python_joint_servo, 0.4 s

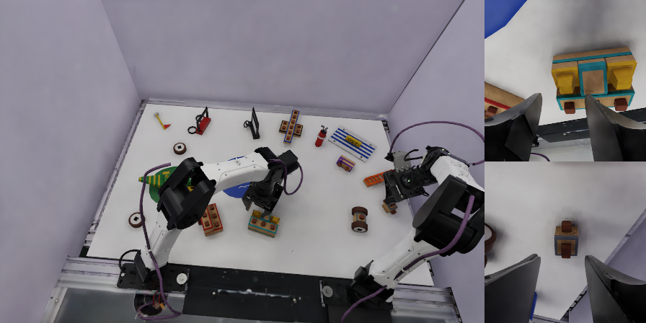R joints -31 106 76 -50 -12 -52, 311 -474 72, 24 10 -97, 36 -93 -1, 51. L joints -52 121 96 -63 -1 -26, 228 5 66, 3 0 -100, -42 -91 -1, 53. Camera -135 50 882, 56 2 -83, 7 -100 3
right.servo_j([-0.538, 1.856, 1.331, -0.879, -0.205, -0.908])
right.gripper.move(0.051)
left.servo_j([-0.912, 2.106, 1.668, -1.104, -0.022, -0.462])
left.gripper.move(0.053)

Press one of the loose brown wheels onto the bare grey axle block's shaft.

right.gripper.move(0.052)
left.servo_j([-0.859, 1.945, 1.616, -1.183, -0.022, -0.409])
left.gripper.move(0.072)
